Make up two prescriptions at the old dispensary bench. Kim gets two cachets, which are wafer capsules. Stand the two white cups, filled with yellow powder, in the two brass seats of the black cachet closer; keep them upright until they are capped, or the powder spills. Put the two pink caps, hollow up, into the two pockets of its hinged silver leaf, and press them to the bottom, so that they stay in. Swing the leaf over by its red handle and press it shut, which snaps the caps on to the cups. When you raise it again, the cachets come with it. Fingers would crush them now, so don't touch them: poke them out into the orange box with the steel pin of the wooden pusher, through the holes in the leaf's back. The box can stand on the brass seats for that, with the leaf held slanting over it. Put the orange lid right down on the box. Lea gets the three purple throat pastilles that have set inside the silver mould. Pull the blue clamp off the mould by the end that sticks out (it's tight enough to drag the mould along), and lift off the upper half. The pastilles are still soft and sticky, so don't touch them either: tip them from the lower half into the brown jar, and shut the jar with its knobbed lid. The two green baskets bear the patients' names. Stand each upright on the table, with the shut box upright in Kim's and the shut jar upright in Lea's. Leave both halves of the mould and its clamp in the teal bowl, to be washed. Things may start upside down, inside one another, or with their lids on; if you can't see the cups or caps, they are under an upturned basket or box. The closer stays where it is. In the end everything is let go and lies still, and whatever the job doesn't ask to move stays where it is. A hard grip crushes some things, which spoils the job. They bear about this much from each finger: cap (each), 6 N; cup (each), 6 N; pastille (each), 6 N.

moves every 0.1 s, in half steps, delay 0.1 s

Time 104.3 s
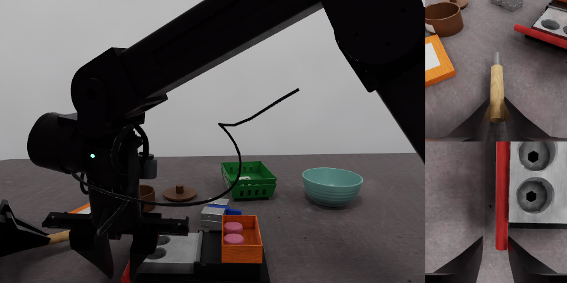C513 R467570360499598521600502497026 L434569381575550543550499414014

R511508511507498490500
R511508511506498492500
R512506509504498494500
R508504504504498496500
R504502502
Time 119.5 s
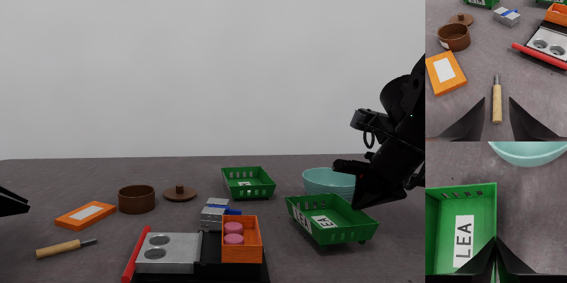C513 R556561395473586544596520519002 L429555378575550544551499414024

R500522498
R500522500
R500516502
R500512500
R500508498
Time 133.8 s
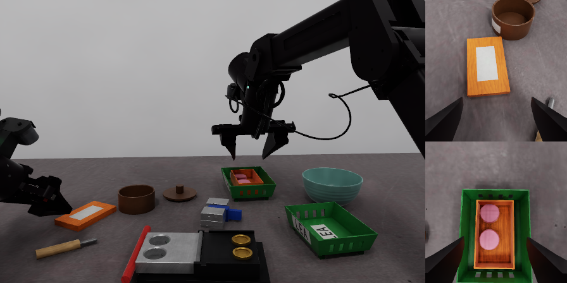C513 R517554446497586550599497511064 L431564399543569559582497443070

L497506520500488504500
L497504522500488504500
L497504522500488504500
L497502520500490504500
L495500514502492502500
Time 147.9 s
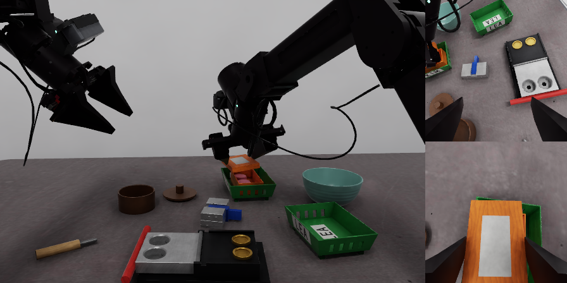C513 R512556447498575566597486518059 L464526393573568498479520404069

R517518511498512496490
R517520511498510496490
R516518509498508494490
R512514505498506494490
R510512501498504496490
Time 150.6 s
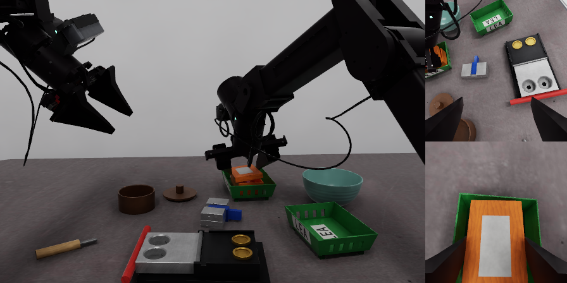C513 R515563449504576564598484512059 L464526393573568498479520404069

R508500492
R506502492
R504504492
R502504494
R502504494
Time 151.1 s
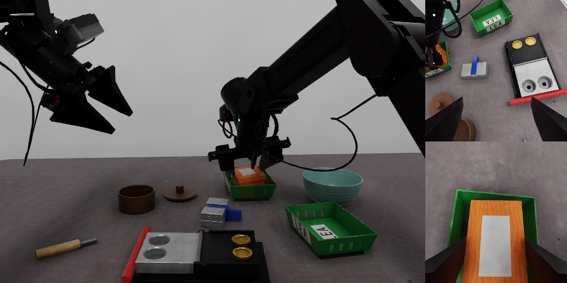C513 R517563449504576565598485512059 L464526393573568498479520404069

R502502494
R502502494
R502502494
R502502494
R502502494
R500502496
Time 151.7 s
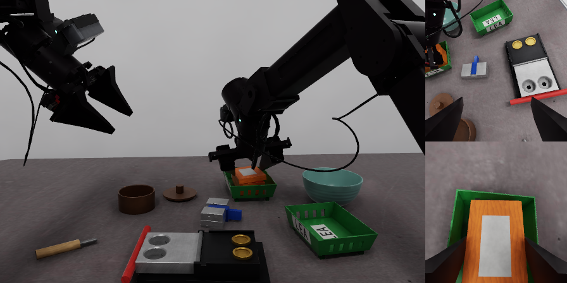C513 R517563448504576565598485512059 L464526393573568498479520404069

R500504496
R500502496
hold
hold
hold
hold
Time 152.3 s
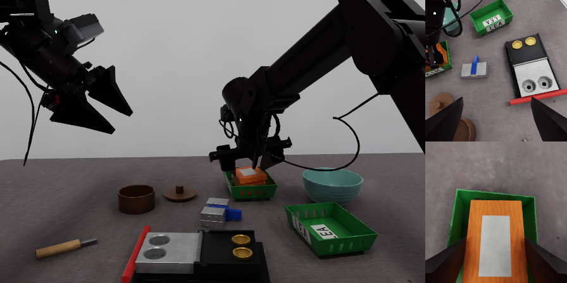C513 R517563448504576565598485512059 L464526393573568498479520404069

R500502500500500500514
R500502500500500500509
R498498502500500502505
R496492508
R498492508
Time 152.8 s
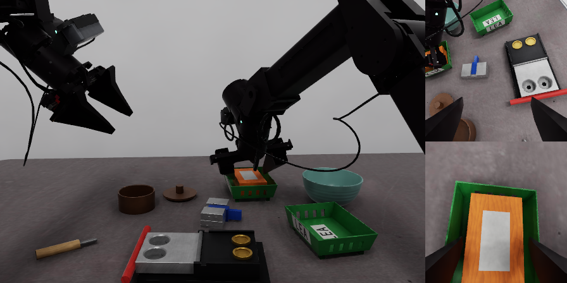C513 R517564447504578563598484513068 L464526393573568498479520404069

R500494508
R498496506
R498498504
hold
hold
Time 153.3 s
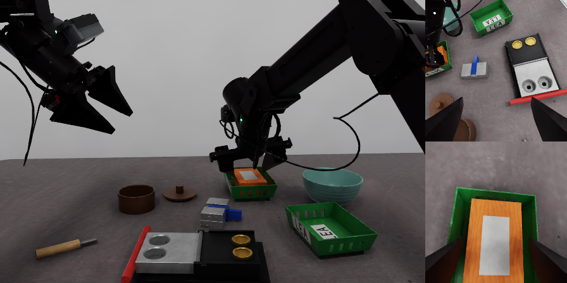C513 R517563448503577564598485513068 L464526393573568498479520404069

hold
R501484490
R499468480
R499468474496512506500
R497474474491526514500
R500488470487536515500
R502492468485538517500
R504498468483540517493
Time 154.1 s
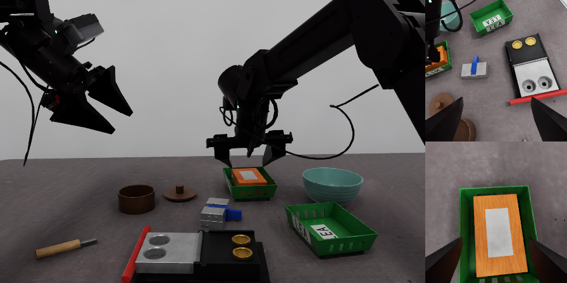C513 R516558443506580559600494498068 L464526393573568498479520404069

R504502468483540517493
R504506466483540517493 L514514509498500500500
R502506466483538517500 L525526515496502502500
R500506468483536515494 L539542526494502502500
R500506470483532515495 L544548533494500504500
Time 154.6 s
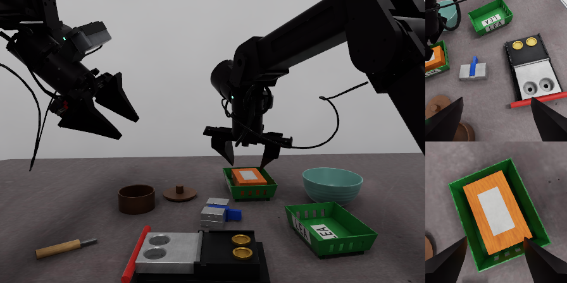C513 R517557438509587548595508468057 L467529395573568496478517404069

R501508474487526511500 L536540532496498504500
R501506474487524509500 L536540532496498506508
R501506476487526511500 L540546534496498506508
R499506474487524509500 L538548534494498506505
R501506474487526509493 L540548534494500506510
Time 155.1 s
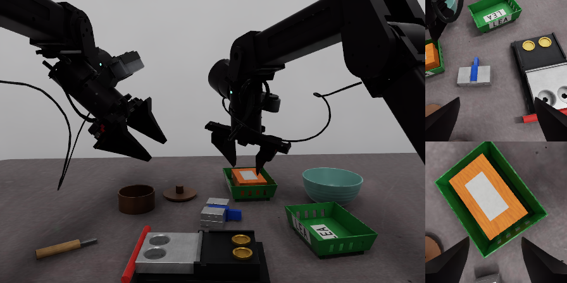C513 R517557434508592538583515447053 L478542402572569490477510403077

R501506474485526511493 L542548534494500506510
R501506474487524511500 L538550530494500506505
R501508474487526509495 L540550530494498506500
R503506474485528509500 L542552534494498506500
R503504474487524509500 L540550532496498506500
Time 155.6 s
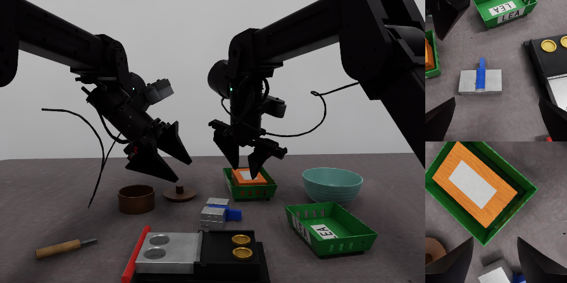C513 R516558431505595531570518431044 L487552409570570486477504403086

R504508470485528513500 L539550526494500506500
R504508468483534515500 L539550526494500506500
R504502468483538517493 L521534515496498504500
R502500466483538517493 L506518502
R502500464483538517492 L500502504
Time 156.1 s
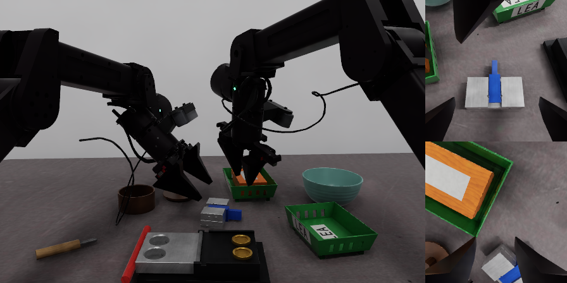C513 R516560426499598520549518415038 L496562413568571482476498403086

R502500464483538517495 L498500506
R502502466481538517490 L498500506
R500502466481538517492 L498500506
R500502466483538517500 L498500504
R500502466483538517500
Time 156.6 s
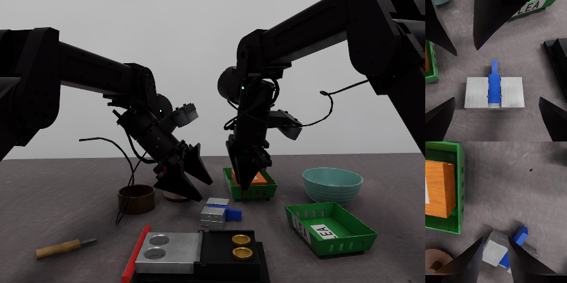C513 R515562419488599510519512403024 L496562413568571482477498403086

R501498478489526509500
R503500480490522507500
R503500478489522509500
R501500478487524511500
R501500480489524511500
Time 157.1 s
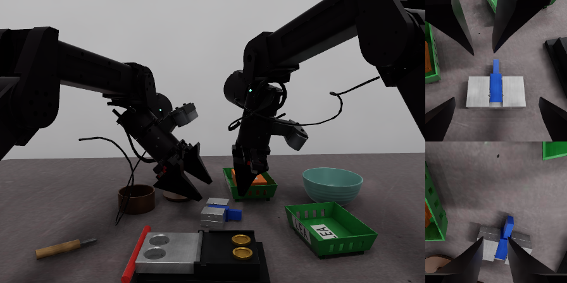C513 R515564414479598506497505400024 L496562414568571483477499403086

R501502478489524509500
R501502478489524509500
R503500482492516508500
R505496488494508504500
R505496490
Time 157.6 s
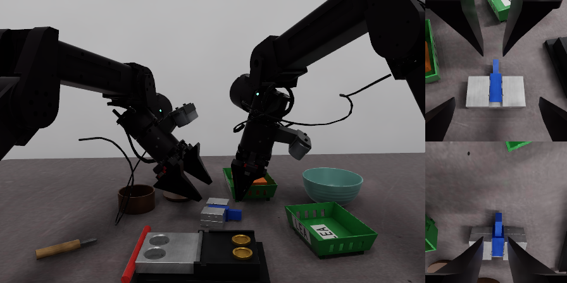C513 R514565411472596504481499402024 L496562414568571483477499403086

R505496490
R505496490
R505496490
R504496492
R504498494
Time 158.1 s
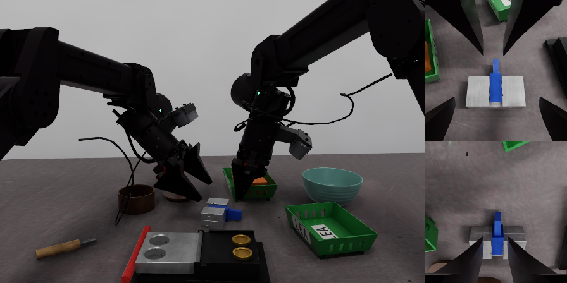C513 R515564411472596504480498402024 L496562414568571483477499403086

R502500496
hold
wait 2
R496522500 L510518501
R490542501 L520536499
R486548505 L522542497
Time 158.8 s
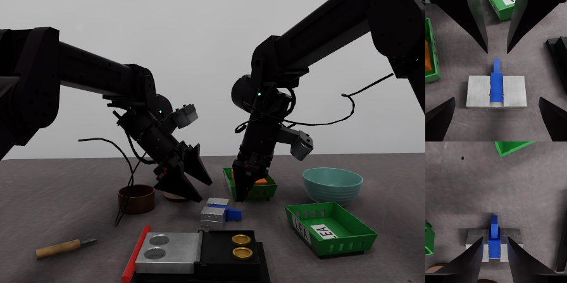C513 R515567410472596503480497402024 L497564414568571484477499403086

R486546507 L524540495
R490532505 L518528499
R494522506 L510518501
R498514504 L504512500
R498510502 L502510498
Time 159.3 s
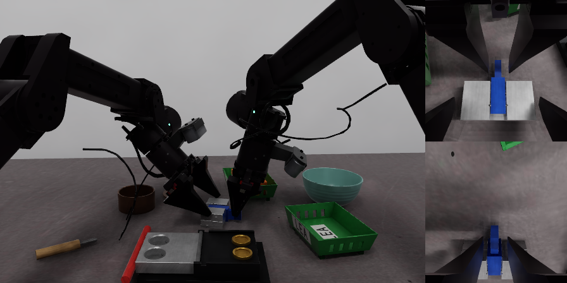C513 R513573411472596503480498402024 L500569413568571484477500403086

R500510500500500498475 L502508498500500500475
R500508500500500498475 L502506498500500500475
R500508502500500498489 L502502500500500500487
R500508502500500498493 L502502500500500500488
R500508500500498498493 L502502500500500500488
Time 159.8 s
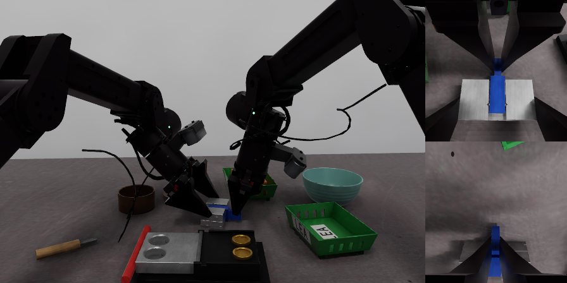C513 R513573411472596503480498402007 L500570413568571484478499403074

R500506500500500498493 L502500500500500500488
R510506499
R520506497
R526506493
R534506494
R543506490
R549506491498500492493
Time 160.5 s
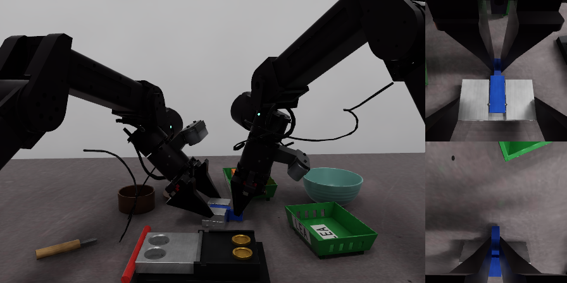C513 R514573410469595505481498402007 L501570413568572484477499403074

R549504491498500492493 L496500502
R550504493497502490493 L492502504
R550504493497502488493 L488502505
R555506491497504488493 L488502507
R559506491497504486493 L486502507
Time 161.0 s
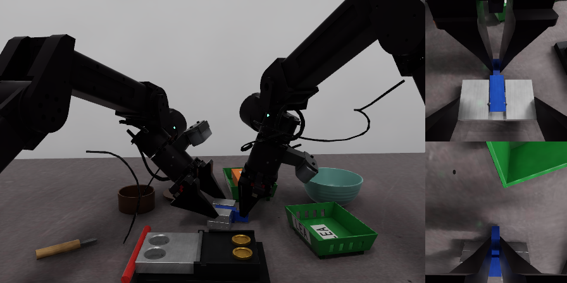C513 R516573410466594504483499402007 L503570412569570482476499403074

R561504491497504486493 L483504509
R558504493497506484493 L481504511502496506490
R556506495497506484493 L479504511502496506490
R554506497497506482493 L479504513502496506490
R552506497497506482493 L477504513502496506490
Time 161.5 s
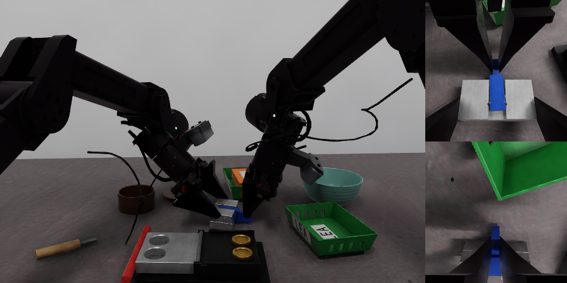C513 R517573409465593504483498401007 L504570411570569481475499403074

R552506497497506482493 L477504513502496506490
R552506497497506482493 L477504513502494506490
R548504497497506484493 L479504513502494506490
R518504497498502492493 L498504502
R498504496 L515504491
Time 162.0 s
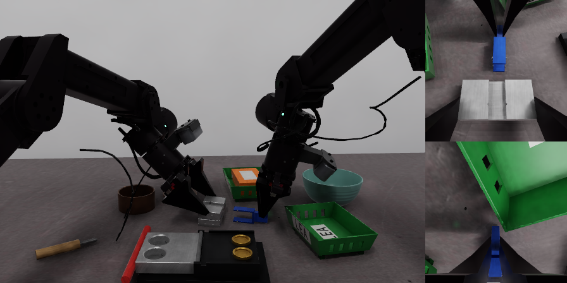C513 R525573409472596504480498402008 L498570415569571485479499402074

R496502496 L517504489
R496502496 L513504491
R496502496 L506502494
R496502498 L504502496
R496502498 L502502496
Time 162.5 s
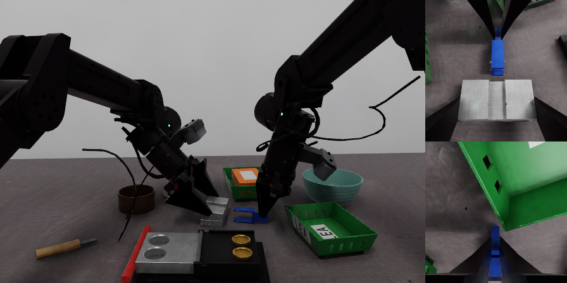C513 R525573409473596505480499402008 L500570414568572485478500402074

R498502498 L502502496
R498502498
R496502498
R498502498
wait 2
L500502500500500500514
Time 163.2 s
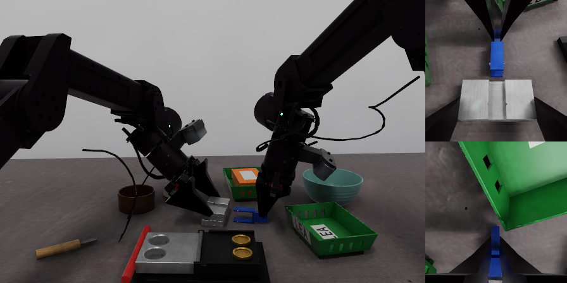C513 R525573409473596505480499402008 L500570414569571484478499402074

L500502500500500500509
L500498500500502500505
L498490506
L498490506
L500494504
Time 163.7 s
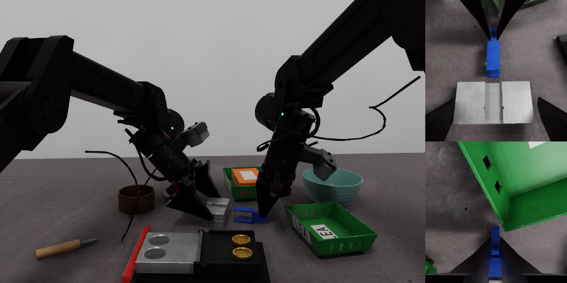C513 R525573409472596504480499402008 L501571413567572483477499403083

R504482498 L492480504500500498504
R508462496 L484466505
R516428499500496498493 L463454508500494498500
R521394513506492500493 L447444511500486498500
R527384526512492503493 L437450516500482498500
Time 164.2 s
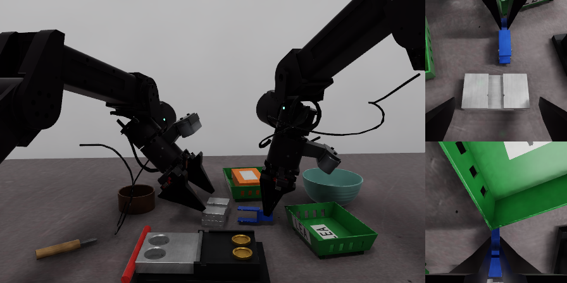C513 R527568406474597498482494402008 L496566414568572485479499402086

R531398522510494503493 L435464520500480498500
R531410518506492502493 L435476520498480498500
R537414522506492502493 L435482522498480498500
R545422525506492504493 L433484522500480498500
R549430523506492504493 L433488522500480498500
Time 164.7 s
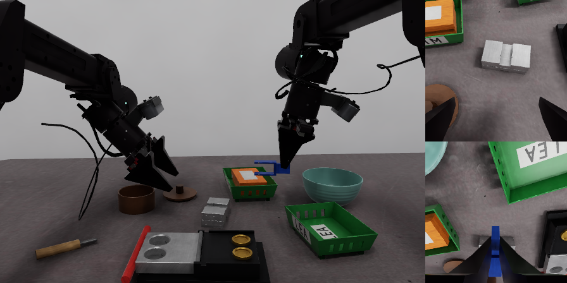C513 R535549411475597499488495401008 L479559419569572495495498400086

R555442527506492502493 L433494524500478498500
R560454529508492502493 L433500524500478498500
R564462532506492502493 L435502524500480498500
R564478534508492502493 L445506521502482498500
R562496532508490502493 L455510517502484498500
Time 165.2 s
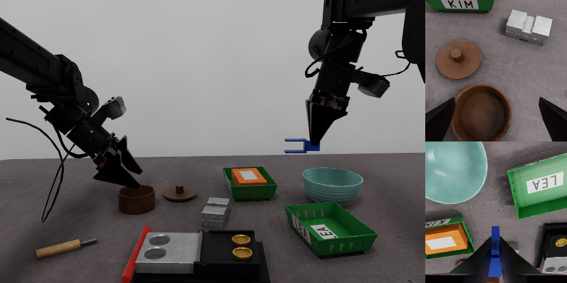C513 R550541417475597496493495400008 L461560424569572507512498401086

R562504534508490502493 L459514518502486498500
R556518533510492503493 L477506511500492500500
R546526529510492503493 L494498506
R534526532512492503493 L500496502
R526518532512494503493
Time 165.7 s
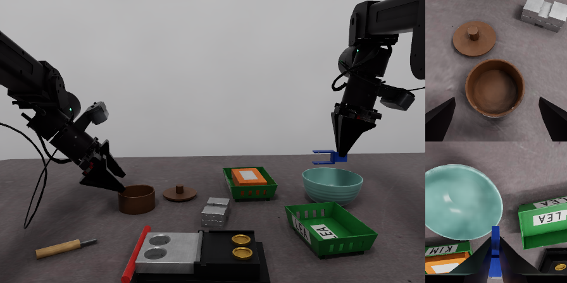C513 R563549421475597493499492400008 L454563426569572512519498402086

R519512527512496501493
R513510523512498501493
R509508521512498501493
R509502523512498501493
R509498523512498501493
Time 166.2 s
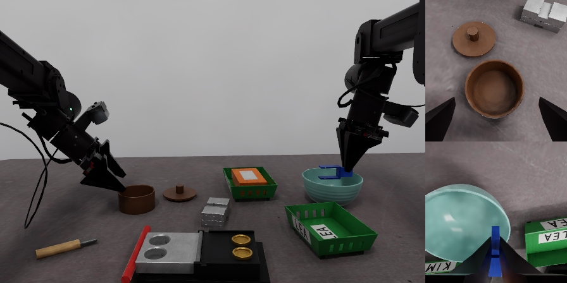C513 R567556422475596492503492400008 L455563426569572512519498402086

R509498521512500501493
R509498521512500501493
R509496523512500501493
R507494522512500501493
R505490518510500501493
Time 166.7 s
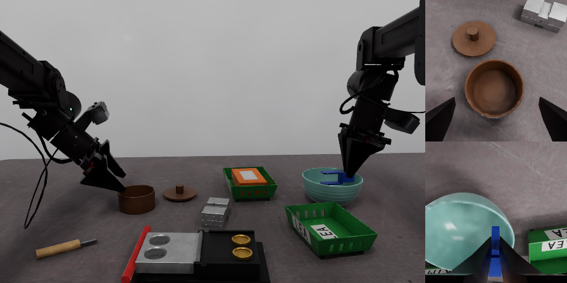C513 R568559423475596492504493400008 L455563426569572512520498402086

R503486518510500501493
R503484518510500501493
R503482516510502501493
R503482516510502501493
R503482516510502501493
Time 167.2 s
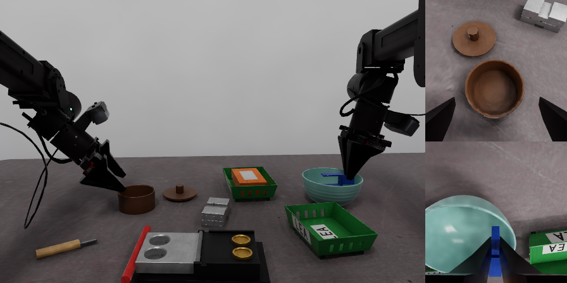C513 R568560423475596492505493400008 L455563426569572512520498402086

R501484514510502501493
R499486510508500500493
R500490506
R500496502
hold
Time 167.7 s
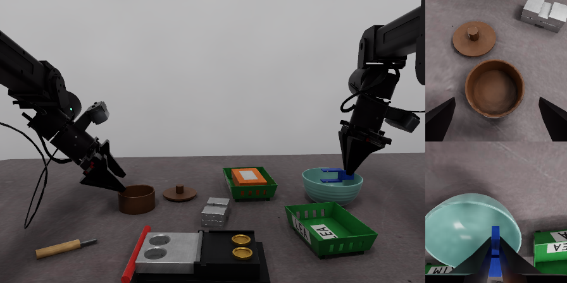C513 R569558425475597496504497400008 L455563426569572512520498402086

hold
hold
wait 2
R500514502
R500524504
R500526506
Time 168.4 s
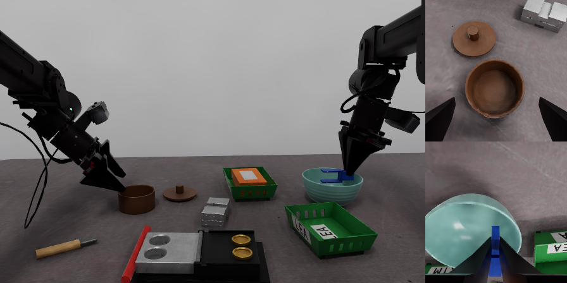C513 R569559425474597496504497400008 L455563426569572512520498402086

R500518506
R500518504
R500522502
R500524500
R500524500
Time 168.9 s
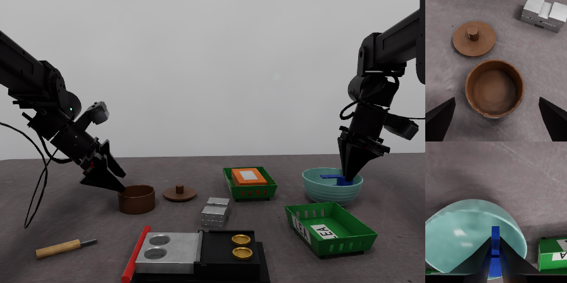C513 R569562426475597497504498400008 L455563426569572512520498402086

R500520502
R500518502
R500514500
R498512500
R498508500498500500514
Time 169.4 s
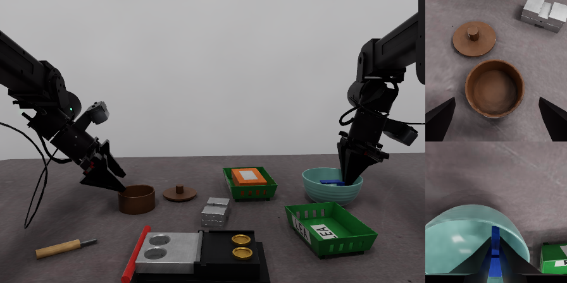C513 R569565426475597497504498400008 L455563426569572512520498402086

R500508500498500500508
R498508500
R500508500
R500506500
hold
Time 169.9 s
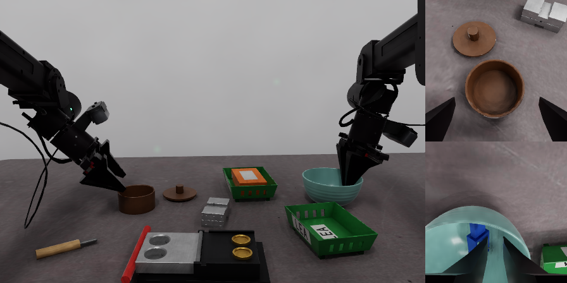C513 R569566426474597497504498400015 L455563426569572512520498402086

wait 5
R502480500
R504458498
R483448489504484496500
R461452482507470490500
R441458479509460486506
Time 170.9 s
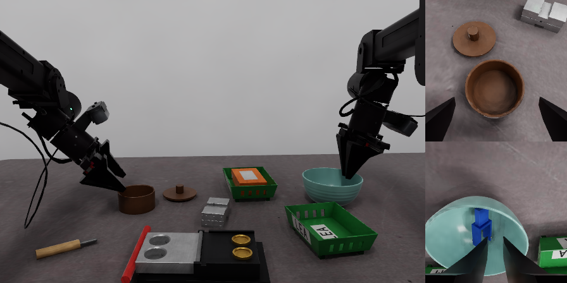C513 R566559426477597497511500401015 L455563426569572512520498402086

R431462480511456485506
R435472480511458485508
R439480481511460485506
R437484482513460485508
R435486484513458485506
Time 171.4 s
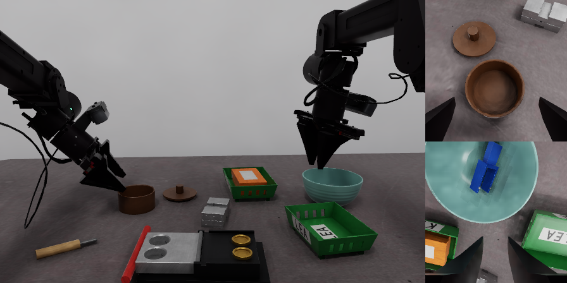C513 R549553423487599498541504409026 L455563426569572512520498402086

R433488486515458485508
R435492488515460485506
R435494488515460487508
R435496488515460487506
R435500488515460485508
